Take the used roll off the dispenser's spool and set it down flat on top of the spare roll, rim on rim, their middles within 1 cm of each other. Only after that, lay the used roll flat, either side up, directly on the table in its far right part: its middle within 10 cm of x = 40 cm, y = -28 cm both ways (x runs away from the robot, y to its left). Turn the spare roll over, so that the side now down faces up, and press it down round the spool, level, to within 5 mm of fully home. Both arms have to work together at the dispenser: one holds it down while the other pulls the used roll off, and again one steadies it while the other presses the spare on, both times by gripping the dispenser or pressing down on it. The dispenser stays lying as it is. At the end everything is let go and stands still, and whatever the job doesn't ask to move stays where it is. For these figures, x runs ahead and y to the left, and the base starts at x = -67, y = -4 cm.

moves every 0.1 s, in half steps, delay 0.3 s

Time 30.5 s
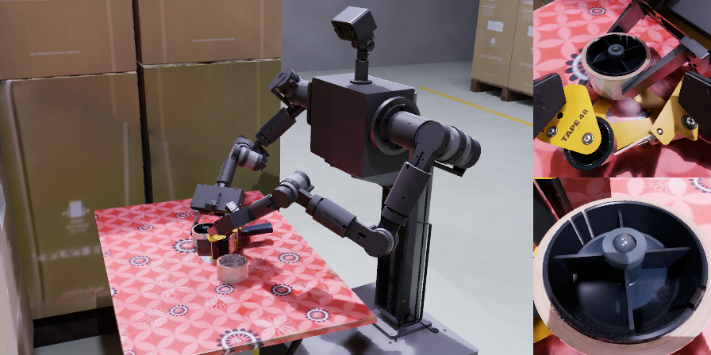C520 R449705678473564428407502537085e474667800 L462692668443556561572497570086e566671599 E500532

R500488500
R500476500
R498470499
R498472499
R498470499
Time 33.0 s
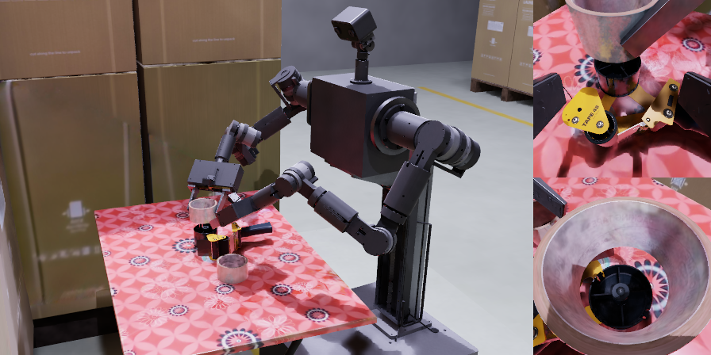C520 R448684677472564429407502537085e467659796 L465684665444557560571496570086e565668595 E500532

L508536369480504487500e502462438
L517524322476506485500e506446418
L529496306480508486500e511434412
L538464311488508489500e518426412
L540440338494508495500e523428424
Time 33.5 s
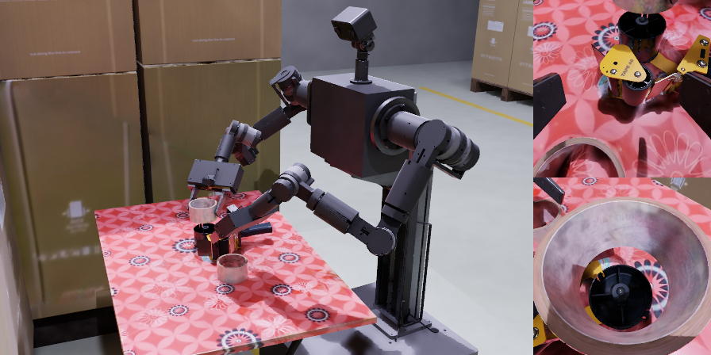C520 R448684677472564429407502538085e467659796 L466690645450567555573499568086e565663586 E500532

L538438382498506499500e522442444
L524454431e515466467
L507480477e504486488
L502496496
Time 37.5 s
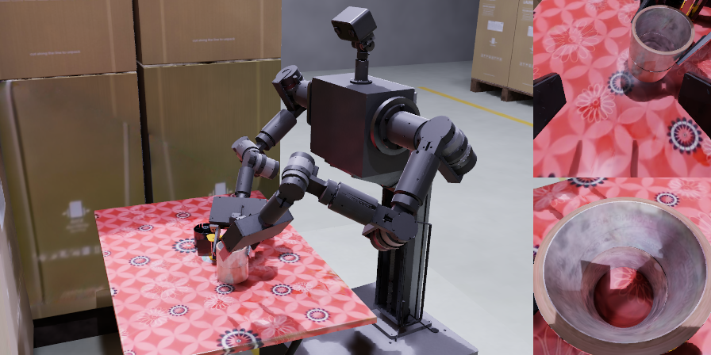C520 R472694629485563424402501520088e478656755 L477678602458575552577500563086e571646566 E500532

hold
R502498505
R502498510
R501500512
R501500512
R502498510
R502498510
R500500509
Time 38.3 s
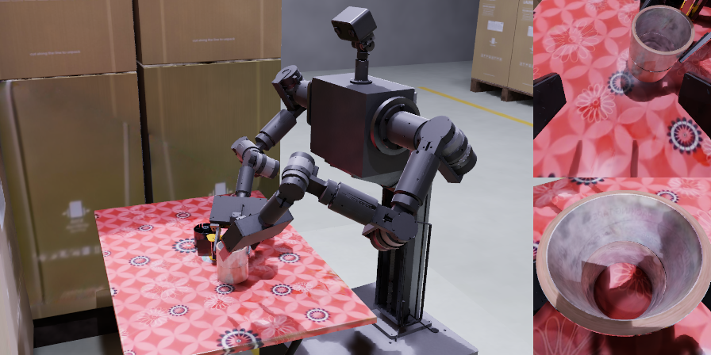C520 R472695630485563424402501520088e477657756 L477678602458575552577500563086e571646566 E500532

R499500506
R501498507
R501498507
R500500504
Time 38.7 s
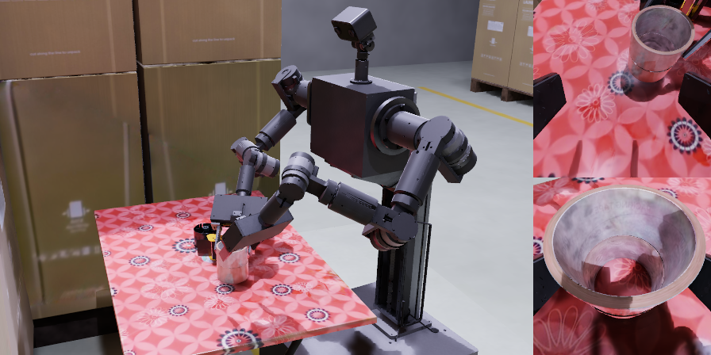C520 R472695632485563424402501520088e477658758 L477678602458575552577500563086e571646566 E500532

R502500505
R501500507
R499498506
R501498507
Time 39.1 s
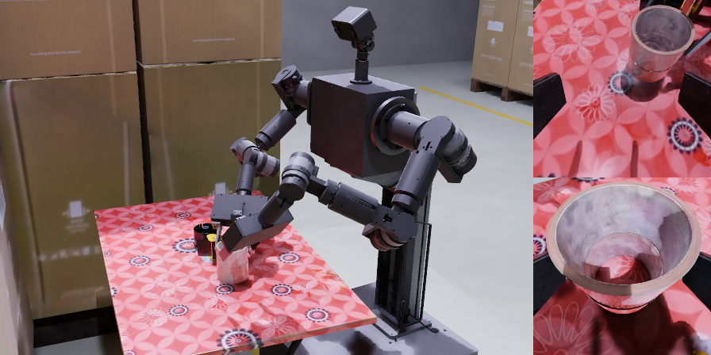C520 R473694634485563424402501520088e476658759 L477678602458575552577500563086e571646566 E500532

R502498505
R502500505
R500500504
hold
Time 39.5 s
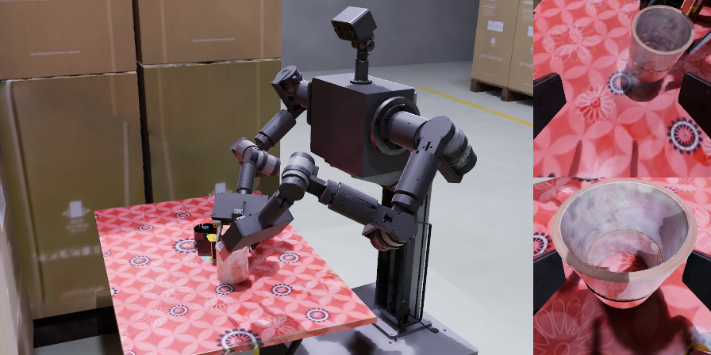C520 R473694635485563424402501520088e476659760 L477678602458575552577500563086e571646566 E500532

hold
hold
hold
R501500494
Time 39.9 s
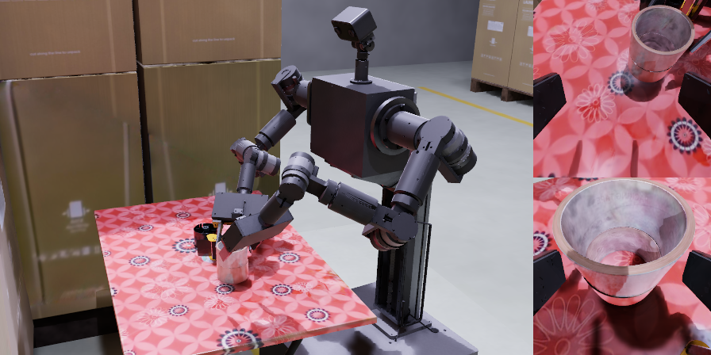C520 R473694636485563424402501520088e476659761 L477678602458575552577500563086e571646566 E500532

R500500487
R499500484
R500500482
R497500483
R497498483
R498498481
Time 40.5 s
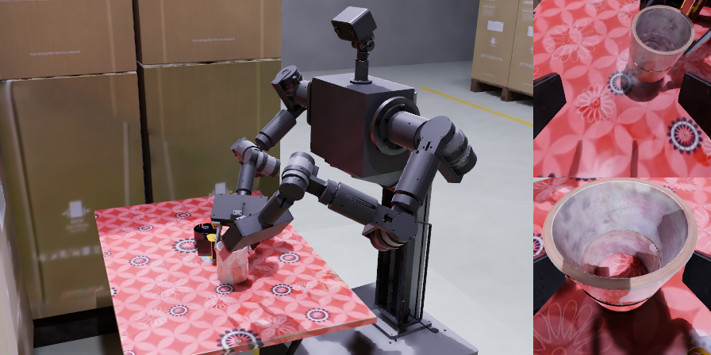C520 R472695634484563424402501521088e477658759 L477678602458575552577500563086e571646566 E500532

R500498482
R498500490500500500460
R499498497500500500460
R500498500500500500460
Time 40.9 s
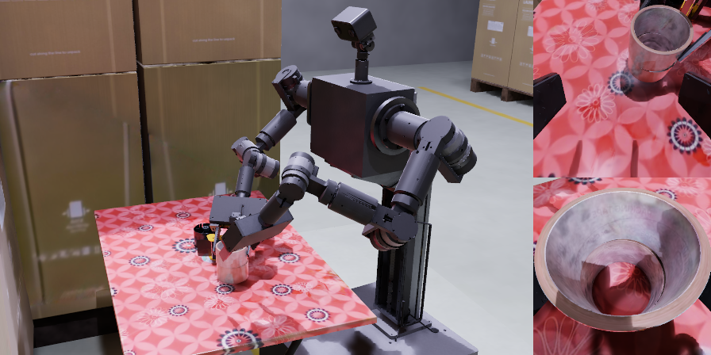C520 R471695630484563424402501521088e477657756 L477678602458575552577500563086e571646566 E500532

R502500501500500500460
R500500500500500500460
hold
hold
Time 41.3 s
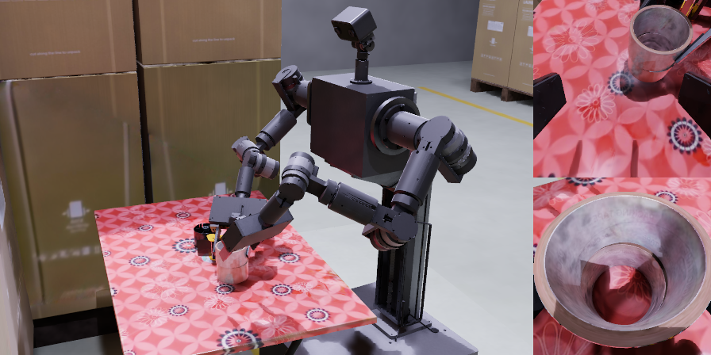C520 R471695629484563424402501521085e478656755 L477678602458575552577500563086e571646566 E500532

R502488501
R500476500
R500472500
R500470500
R498472499
R501472498
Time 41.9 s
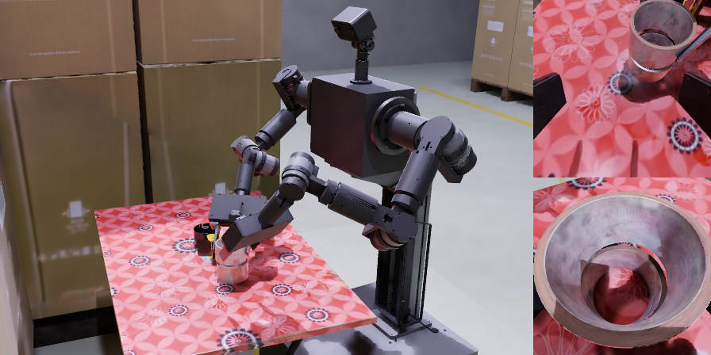C520 R471692629484563424402501521085e477655754 L477678602458575552577500563086e571646566 E500532

R500472500
R500478500
R500482500
R501482498
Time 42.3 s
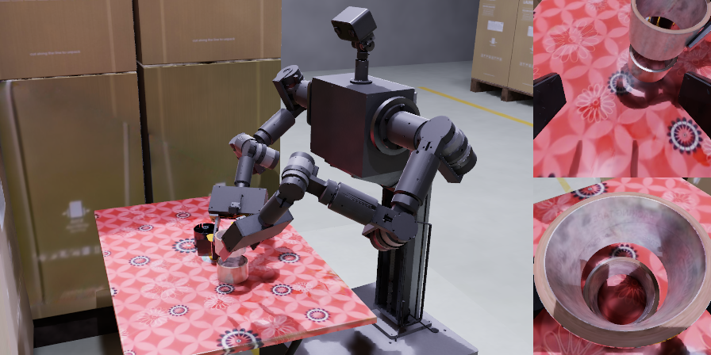C520 R471686629484563424402501521085e475652753 L477678602458575552577500563086e571646566 E500532

R501490498
hold
hold
hold
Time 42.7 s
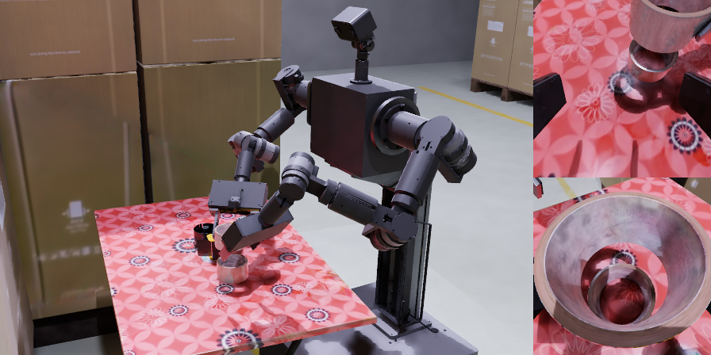C520 R471682629484563424402501521085e475651753 L477678602458575552577500563086e571646566 E500532

R474502507501508498490e498502504
R407510529502528496490e496510516
R326522564500556496490e493522530
R269536613501578494490e494532542
R245550666503590495490e497536550
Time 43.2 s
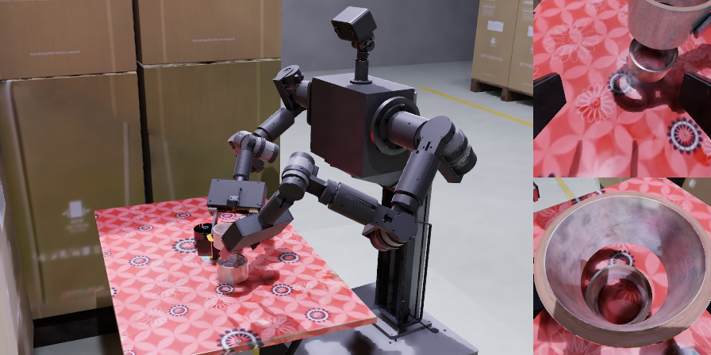C520 R467682630481563425403502526085e474651754 L477678602458575552577500563086e571646566 E500532

R252558708504596497490e498538553
R282560737504594500490e502536553
R334550732504582505490e504532549
R386538696504566505490e504524540
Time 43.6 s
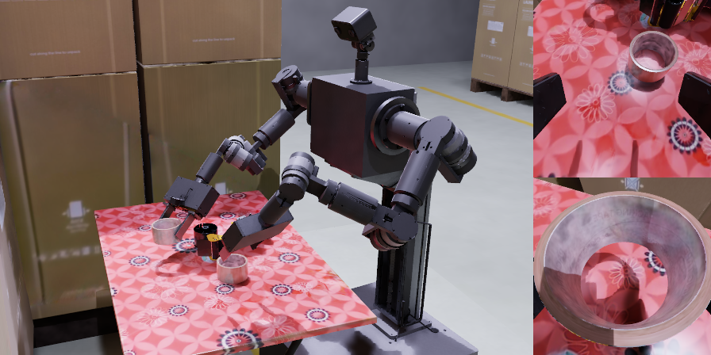C520 R424689652449565443429505570085e473657761 L477678602458575552577500563086e571646566 E500532

R440522622504538505490e502514523
R478508547502514501490e501506512
R495502509
hold
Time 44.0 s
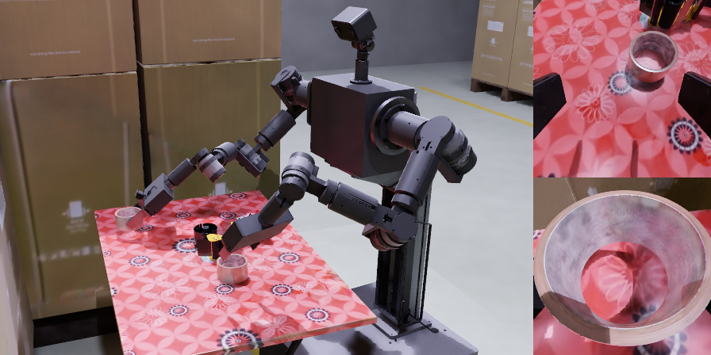C520 R385701704425565489486501599085e474663771 L476678602458575552578500563086e571646566 E500532

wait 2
L499508511497504496500e489498508
L500528540492510489500e465498525
L501548572483516480500e441500549
L504556594472522475500e420494574
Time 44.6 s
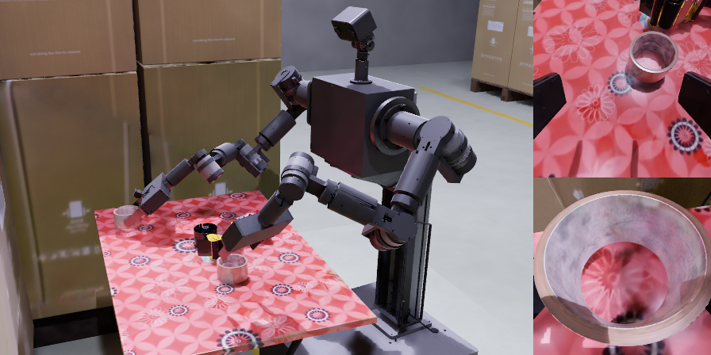C520 R384701707424565492490500599085e474664772 L476679602459575552578500563086e569646567 E500532

L505548599465526476500e414486589
L507534591461524480500e423480593
L506518575461520484500e434476590
L503500560468516493500e452476576
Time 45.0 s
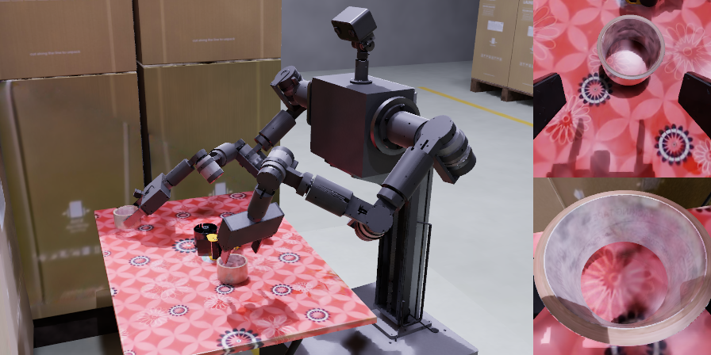C520 R384701707425565492490500599085e474664772 L477689618478588543585496552086e558645578 E500532

L501496534479510496500e474484547
L499498511492504498500e488492519
hold
hold
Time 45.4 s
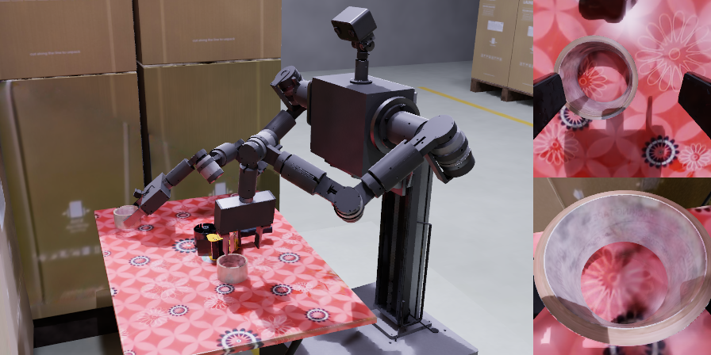C520 R384701707425565492490500599085e474664772 L478692633491597521591499541086e545641595 E500532

hold
hold
R502510501501500503490 L506510501500500500460
R502522501 L513520502500500500460
R503526499504500502490 L514524503500500500472
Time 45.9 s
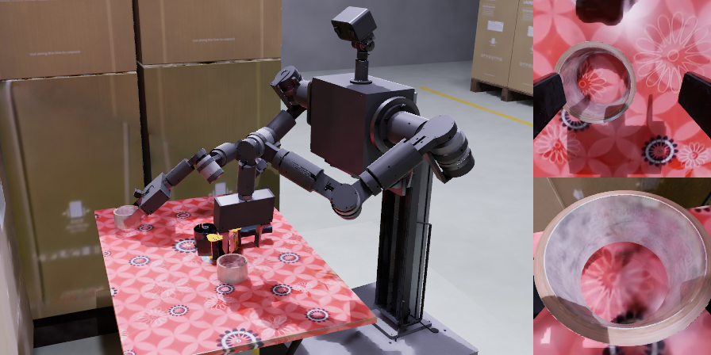C520 R384701707425565492490500599085e474664772 L478692633492598519592500540086e544640597 E500532

R503514499 L508516502500500500485
R501508498 L506514501498500499495e505502489
R500510500 L508516502e506504488
R500512500 L506520501
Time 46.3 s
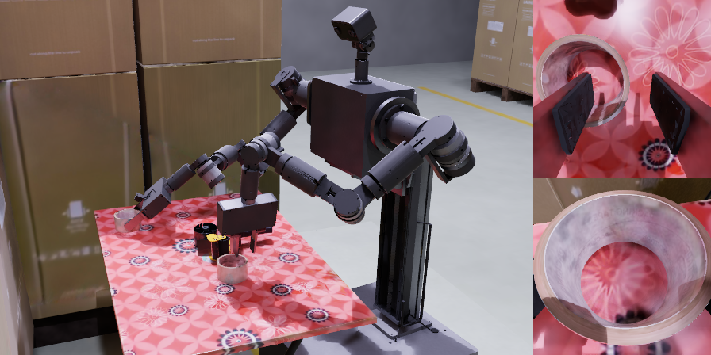C520 R384705707424564493490499599085e475665772 L480695634492598519592500540040e545643596 E500532

R500510500 L502522501
R500504500500498500514 L500520500
L500520500
L500522500
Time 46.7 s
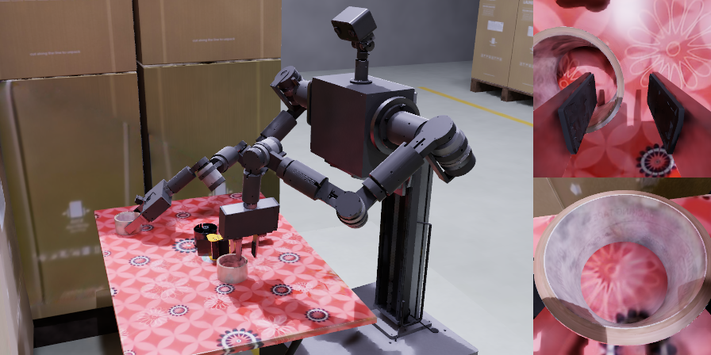C520 R384707707423564493490499599085e476665772 L482699634492598518592500540037e546645595 E500532

L500522500
R509500500 L500512500500500500463
R520500501 L500502500500500500463
R521500502 L500500500502500501486
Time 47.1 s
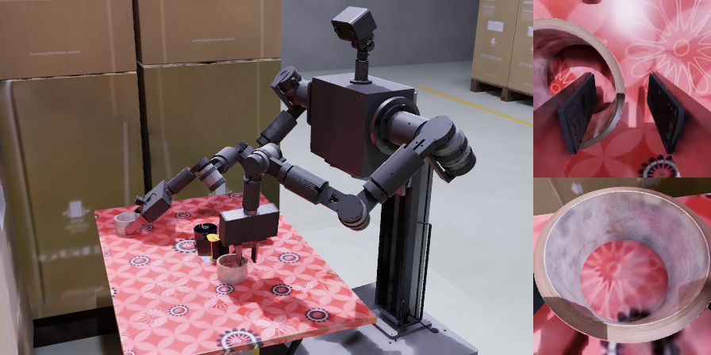C520 R384707707423564492489499599089e476666772 L482704634492598518592500540037e547647595 E500532

R521500504 L500500500502500501493
R521500502 L500500500500500500493
R521498502 L500500500500500500493
R520492501498500499500 L500488500
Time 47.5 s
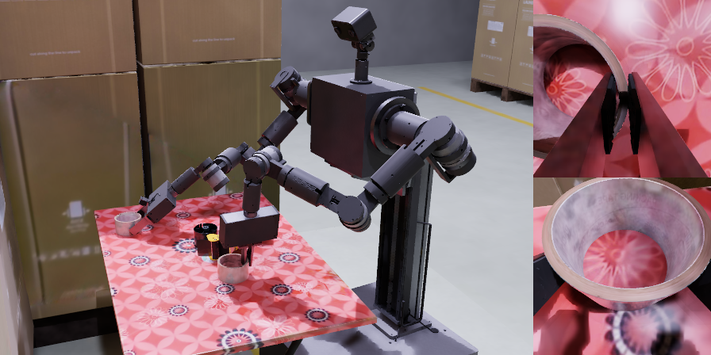C520 R388708707424564491488499599088e477667773 L482705634492598519592500540008e548647595 E500532

R519488498 L500474500
R519488498496500498500 L500472500
R517488497 L500470500
R514490498498500499500 L500476500
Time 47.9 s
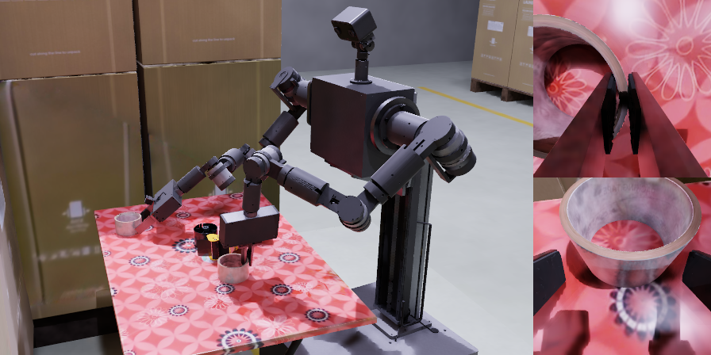C520 R393706707424564491488500599088e479669775 L482704634492598519592500540008e547647595 E500532

R513486496491500495500 L500476500
R514484494485500490500 L500472500
R513482496483500489500 L500470500
R513484496486500493500 L500476500
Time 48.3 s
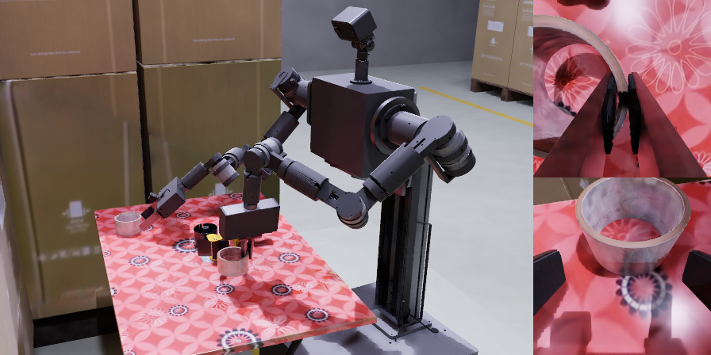C520 R396704706424565490489502599088e479670775 L482699633492598518592500540008e546645594 E500532

R513486496487500491500 L498474504505498503493
R516486495483500489500 L495472504512496504493
R516482495482500491500 L496472503512496504493
R513486496487500491500 L499476502509496505493
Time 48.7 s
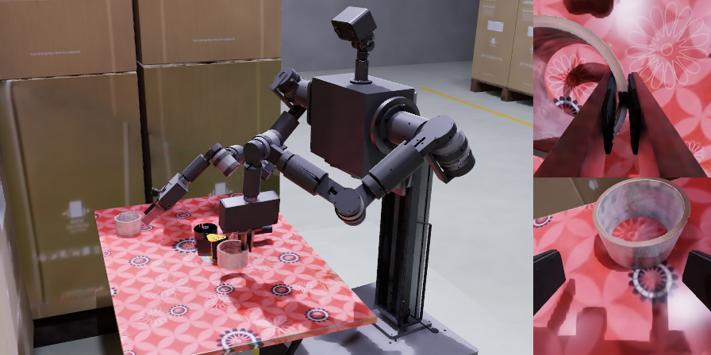C520 R399700705429568481489516598088e480671777 L482692634491598519592500540008e545642594 E500532

R513486496487498491500 L496478507512494504493e509494478
R518484496485498490500 L492476512515494505493e509494478
R518486496483500489500 L490474511517494506493
R513488496484500492500 L494478508513494505493
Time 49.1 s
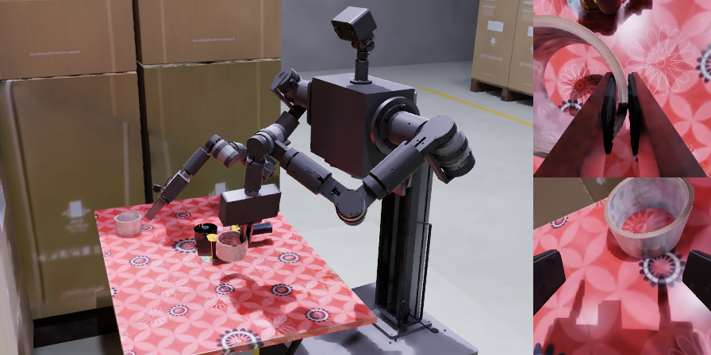C520 R402697703435571473491528596088e480672779 L481687635488596527590500543008e547642592 E500532

R515486497486500493500 L492482512513494505493
R518486496485500490500 L486482518515494505493
R519486494483500489500 L486482520517494506493
R515488497487500491500 L488486514513496505493
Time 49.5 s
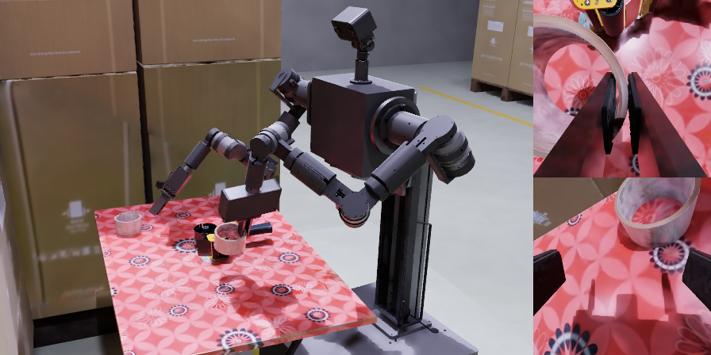C520 R406694703440571464493540592088e481673781 L479682637483592536588498547008e548642589 E500532

R515488497487498491500 L487490516513496505493
R518486496482498491500 L485490521515494505493
R518486496482500491500 L485490521516494504493
R516488495487500491500 L486492518513496505493
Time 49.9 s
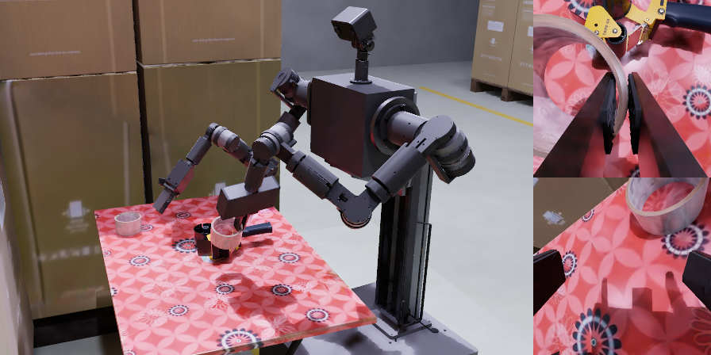C520 R410691701445571456496550586088e483674783 L476679641477586545587496550008e550645588 E500532

R516486495485500490500 L486492520513494505493
R518486496483500489500 L485492521515494505493
R521486495483500489500 L483494520517494506493e511514497
R516488495486500493500 L486494520513494505493e509510496
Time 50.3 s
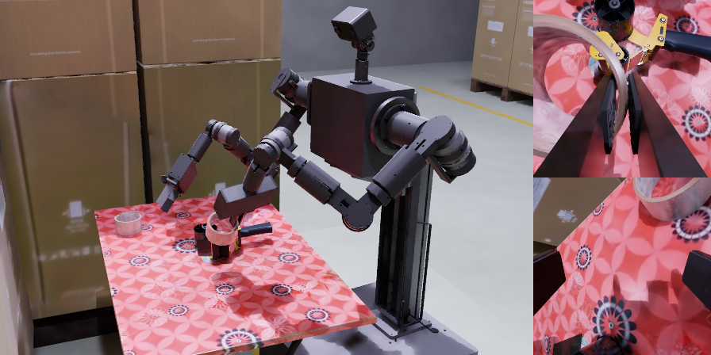C520 R413689701450569448499560580088e484676785 L473677645473580553585494553008e551648589 E500532

R515488497486498493500 L486494518513496505493
R518486496483498489500 L483494520515496505493
R518486496483500489500 L482494522516494504493
R516488495487500491500 L486494520513494505493
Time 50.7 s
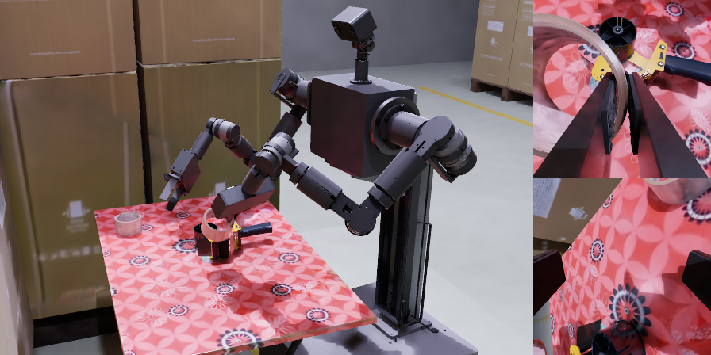C520 R417686700455566440504569572088e487678786 L469676649467572561583491556008e553651590 E500532

R518486496485500490500 L486492520515494505493
R518484496482500491500 L485492521515494505493
R518486496482500491500 L485494521515494505493e510514503
R518488496487498491500 L486494520515496505493e510510498
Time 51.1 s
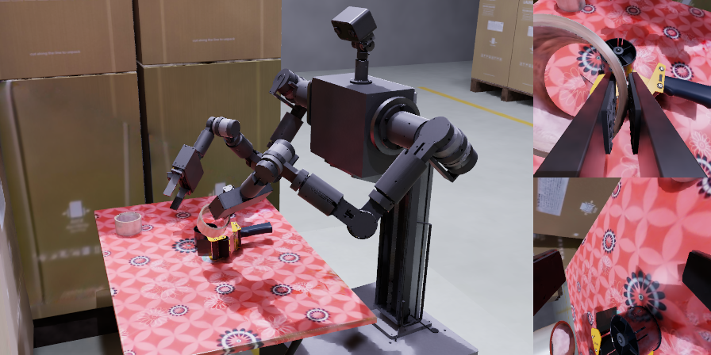C520 R421683699460561432509577564088e489680787 L466675654462564567581488558008e555655592 E500532

R518488496487498491500 L486494518513496505493
R518486496483500489500 L483492520516494504493
R518486496483500489500 L483492520516494504493
R516486495484500492500 L486494518513494505493
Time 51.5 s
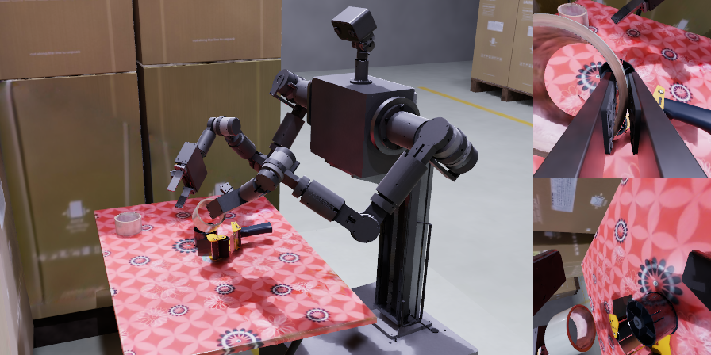C520 R425681697464555425514583554088e493681788 L463673658457554572579485559008e557659593 E500532

R516486495486500493500 L486494520513494505493
R518486496485500490500 L485494521515494505493e510512503
R520486497483500489500 L482492522517494506493e509510500
R518488496485498490500 L485494517513496505493
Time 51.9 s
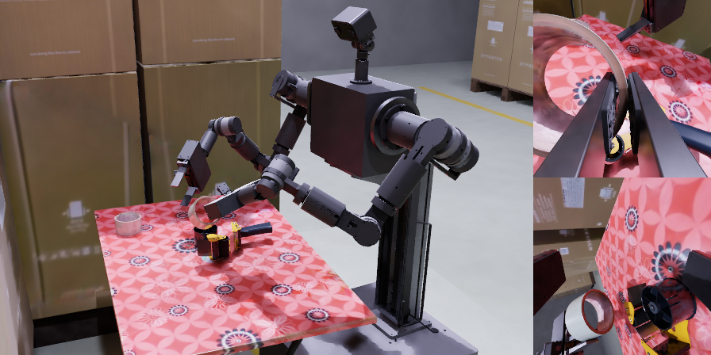C520 R428678696468548418520588544088e497683789 L459672663452545575577480561008e558663596 E500532

R516488495485498490500 L486492518513496505493
R518484496485500490500 L485492521515494505493
R519484494483500489500 L485494521515494505493
R516488495484500492500 L486494518513494505493e506506501
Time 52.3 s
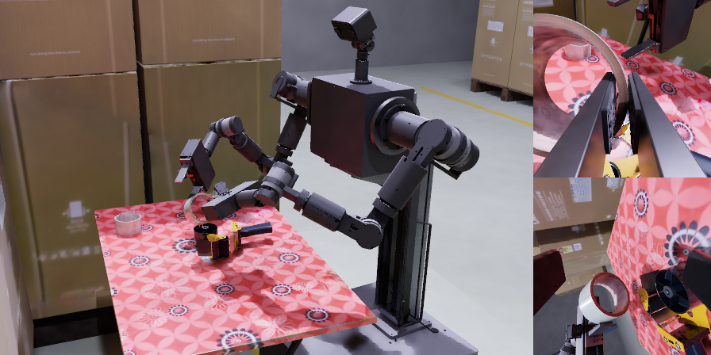C520 R432675695472540413527590533088e501685789 L456670667447535578576477561008e560665598 E500532

R515488492486500493500 L485492517516494504493e504504497
R515488488485500490500 L484494519516494504493
R515488488483498489500 L485492521515494505493
R514488489484498492500 L486494520513496505493
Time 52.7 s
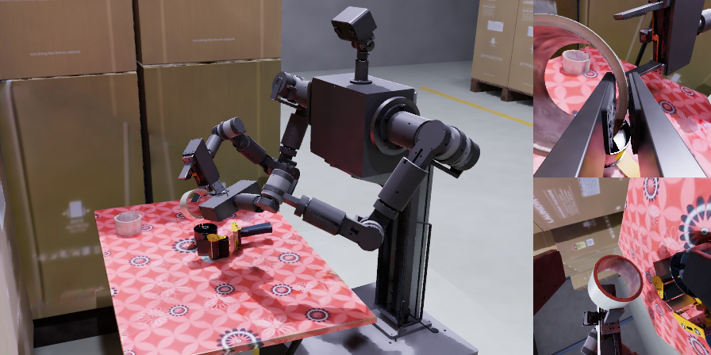C520 R436672694474533409533591524088e505686789 L453669671443525579574474562008e561668601 E500532

R513490488488500494500e511502510 L487494516510498503493e496496498
R509494487492500494500e504500513 L488492514506498501493e493490487
R506496488494500495500 L489494512506498501493
R506496488493500496500 L489496512
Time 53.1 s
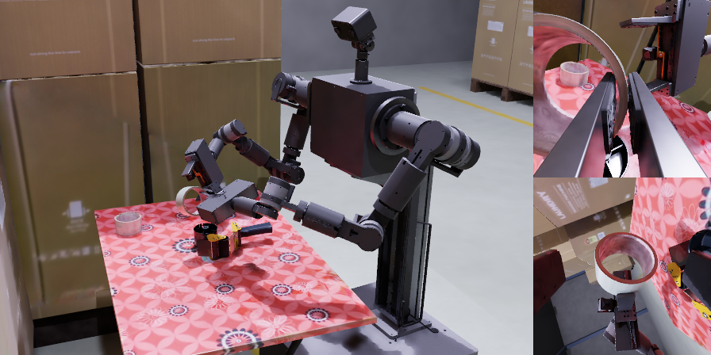C520 R440669691477522405539591511088e510688788 L449668676440513579573470561008e561670605 E500532

R507496490493500496500 L491496513504498502493
R506496492493500496500 L493494510e494492490
R505496491495500497500e499500515 L494496508504498502493e493488483
R504496493495500497500e494498520 L491496504
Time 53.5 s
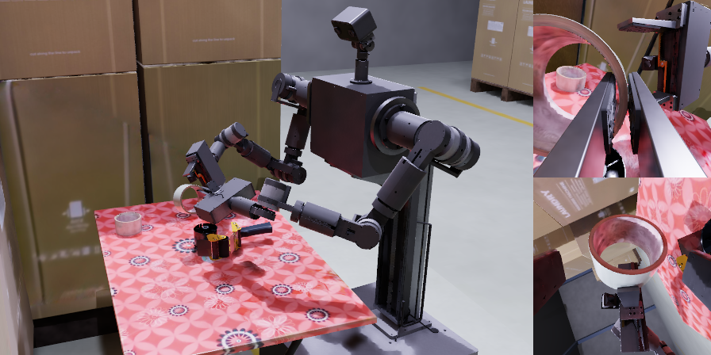C520 R441668688478517404543590507088e511688788 L447667679438510578572468561008e560668605 E500532

R502498496 L495498506
R503498495
R504498493
R504498493 Le496490482
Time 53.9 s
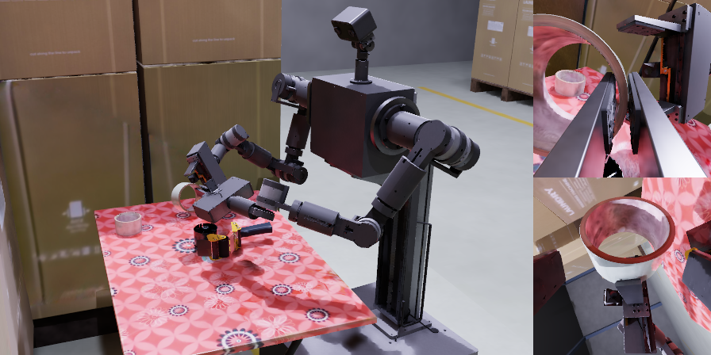C520 R442667686478513403545589502088e512688790 L445666681437508578572468561008e559667604 E500532

R501498494e493498510 Le496488478
R501498494e491498513
R503500495
R503498495
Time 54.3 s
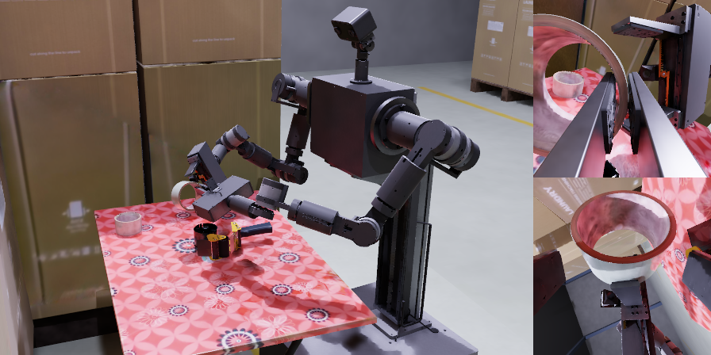C520 R443667685479513403545589502088e512688789 L445666681438507578572468561008e558666603 E500532

R503498495
R501498494 Le496488482
R501498494 Le496488482
R502498496e494498508
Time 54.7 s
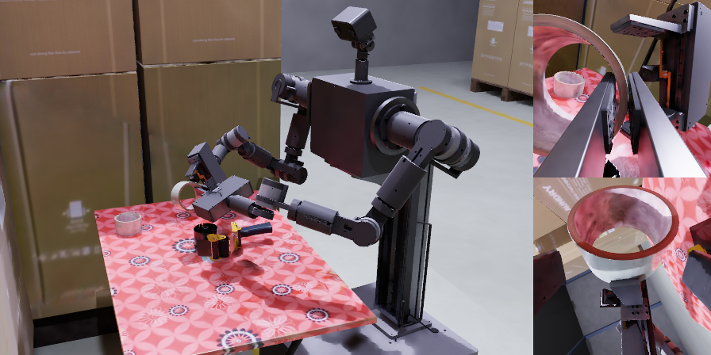C520 R443667684478513403545589503088e511688790 L445666681438507578572468561008e558666602 E500532

R503498495e493498510
R503500495
R502498496
hold
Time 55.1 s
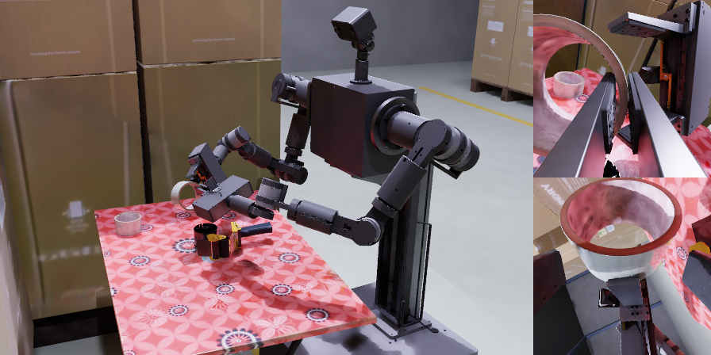C520 R444667682479513403545589502088e511688790 L445666681437507578572467561008e558664601 E500532

Le497492489
Le497492492
hold
hold
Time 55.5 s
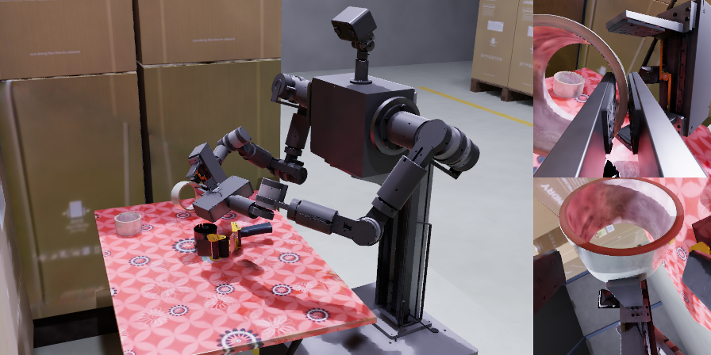C520 R444667682479514403545589503088e511688791 L445666681438507578572467561008e558664600 E500532

hold
hold
hold
hold
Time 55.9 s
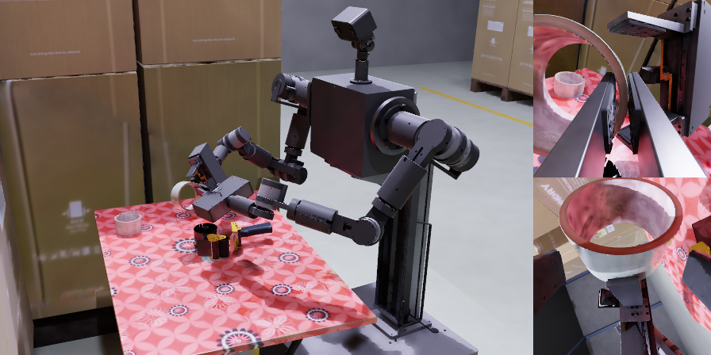C520 R444667682479514403545589503088e511688791 L445666681437507578572468561008e557664599 E500532

hold
R496500494
R493500487
R496500491
R495500493
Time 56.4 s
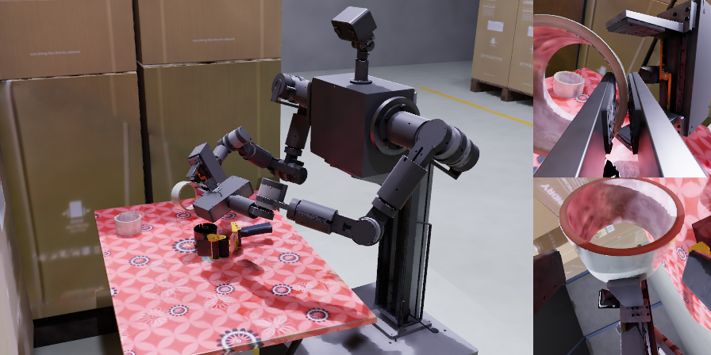C520 R444667682479514403545589503088e511688791 L445666681438507578572467561008e557664599 E500532

R493502492
R493502492
R493502492e486496506
R494502495e487496509
